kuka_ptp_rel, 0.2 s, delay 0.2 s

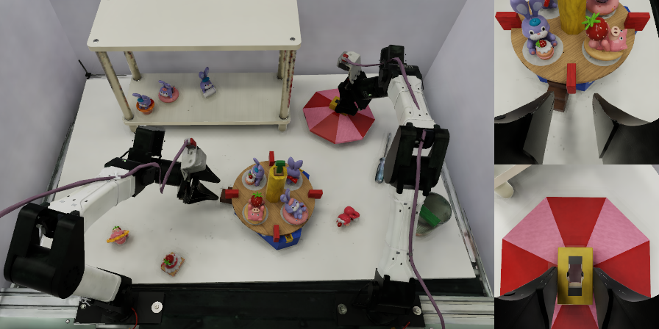R joints -5 140 129 -50 -42 -51, 566 -269 91, 43 63 -65, 83 -56 1, 36. L joints -15 82 46 -14 65 47, 259 87 131, 2 -95 -32, -100 -3 0, 44. Camera -178 -6 942, 53 1 -85, 1 -100 -1

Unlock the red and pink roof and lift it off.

R: PTP_REL {A1 -0.19, A2 0.06, A3 -2.09, A4 3.12, A5 -0.86, A6 -0.40}
R: GRIP(19.7)
L: PTP_REL {A1 -1.86, A2 -0.28, A3 -0.16, A4 12.05, A5 -1.96, A6 -11.40}
L: GRIP(53.2)
